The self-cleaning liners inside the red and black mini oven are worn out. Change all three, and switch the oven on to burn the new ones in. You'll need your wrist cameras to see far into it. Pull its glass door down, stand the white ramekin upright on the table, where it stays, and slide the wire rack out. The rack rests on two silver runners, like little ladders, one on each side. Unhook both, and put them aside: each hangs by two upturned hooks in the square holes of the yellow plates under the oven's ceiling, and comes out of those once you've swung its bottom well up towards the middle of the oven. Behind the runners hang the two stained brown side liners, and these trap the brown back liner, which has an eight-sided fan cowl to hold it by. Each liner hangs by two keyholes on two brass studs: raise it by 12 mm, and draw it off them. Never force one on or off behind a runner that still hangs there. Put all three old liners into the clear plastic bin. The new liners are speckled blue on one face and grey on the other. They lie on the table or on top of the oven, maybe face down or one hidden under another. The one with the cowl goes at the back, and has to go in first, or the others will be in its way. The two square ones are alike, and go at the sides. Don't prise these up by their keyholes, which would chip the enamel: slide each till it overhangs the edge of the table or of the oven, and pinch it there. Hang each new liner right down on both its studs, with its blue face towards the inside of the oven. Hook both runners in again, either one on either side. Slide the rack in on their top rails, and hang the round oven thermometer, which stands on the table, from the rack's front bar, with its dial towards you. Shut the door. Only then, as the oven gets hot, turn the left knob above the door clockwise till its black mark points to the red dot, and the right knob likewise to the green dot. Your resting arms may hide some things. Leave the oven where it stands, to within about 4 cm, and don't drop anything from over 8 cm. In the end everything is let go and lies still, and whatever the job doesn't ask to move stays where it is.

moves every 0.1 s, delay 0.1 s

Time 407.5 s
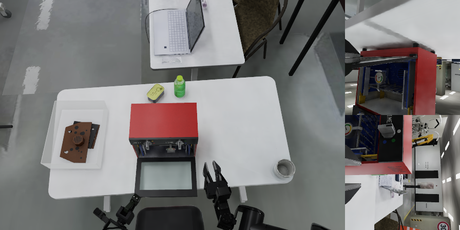C564 R534774334479505598598501521026e612739248 L454816315551504586500400505001e388755214

R510496501 L500459524511499498505
L500467521509500499505
L500469525507500499505
L500468530506499499505
L499470529505499500505
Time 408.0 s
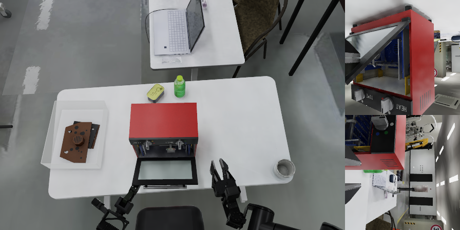C564 R536773334478504597597499522026e615734248 L454802324551494586499400494001e387756216

L499473530503499500500
L499475534
L499476532
L499479531501500499500
L499483530499500499500
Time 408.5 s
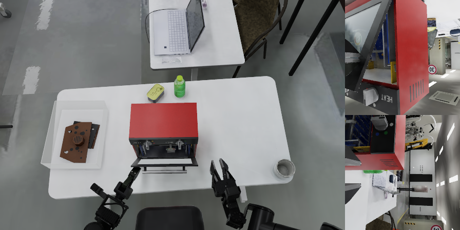C564 R536773334478504597597500522026e615734248 L454794337551494586499400494002e387757222

L499484528499499500500e504506511
L499487519e505505506
L498490516499499500500
L499492516
L499492516499499500500
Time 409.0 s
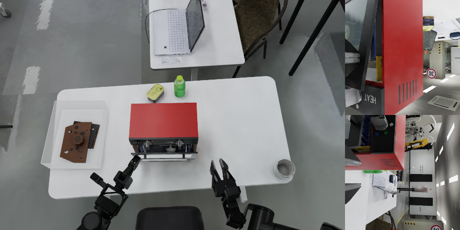C564 R536773334478504597597500522026e615734248 L454790346551498586500400498002e387758226

L499493513
L499494511499499499500
L498495511
L498496511
L498496511
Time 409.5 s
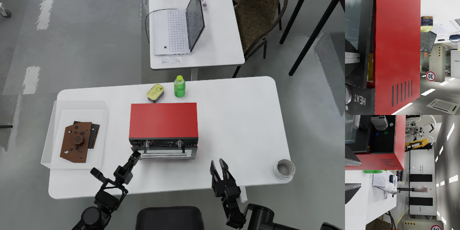C564 R536773334478504597597500522026e615734248 L454789350550500586499400500002e388759229

L499496509
L499497506
L499498503
L499498502
L499498502
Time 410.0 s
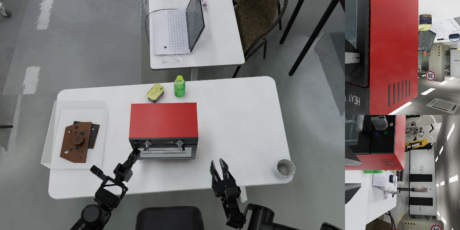C564 R536773334478504597597500522026e615734248 L454789352550499587499400500002e388759230

L499499502
L499499502
L499499502
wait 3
R485499503501502500495 L495499492500500500540
R471499507502504500495 L491498483500499500540
R468495508502503502500 L492500480500499501528
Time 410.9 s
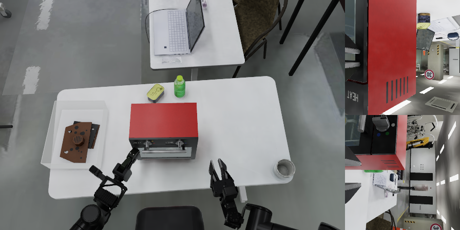C564 R532774335481504598598498519023e612738248 L452787350549498587499400498033e388759228

R467495508502503502500 L504495480499495501509
R465496508503504501500 L511486482499490500500
R467496507502503502500 L516486482499491498500
R467497509502504501500 L516488484499490499500
R465497511502506500500 L517486486499488499500
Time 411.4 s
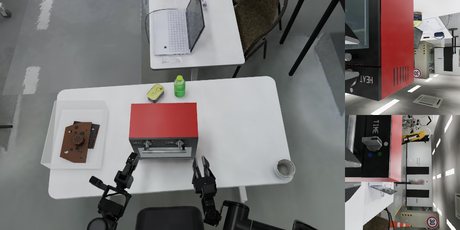C564 R518773338486501599599499514022e602752251 L454782344536499593501400498041e391760220

R467497510501505502500 L518487487499490498500
R470496510501504502500e466525505 L516491492499491498500
R475498510501505501500e467522504 L514494497499492499500
R478498508500505501500 L515494498499493499500
R481499507500504500500 L512495499500494499500e528511495
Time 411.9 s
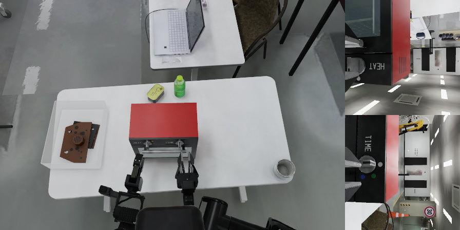C564 R504772342496500600600499504022e586764254 L460775341516499599500400499041e407768215

R486497506501503500500 L510498499499496499500
R492498503 L508499500499495500500
R497499501 L509498500499495500500
Re496503495 L511498501499496499500
Re496503494 L509498501500496500500
